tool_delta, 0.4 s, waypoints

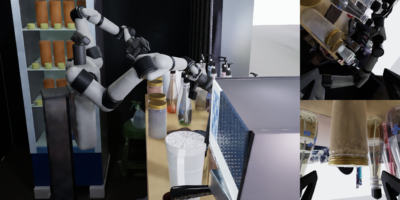R 322 574 1725, 68 65 34, -45 1 89, 89. L -39 443 1926, 54 43 -72, 67 -75 4, 90. Camera 767, 0 34 94, 100 0 0

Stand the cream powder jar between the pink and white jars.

R498499580500500500501 L500500500500500500500
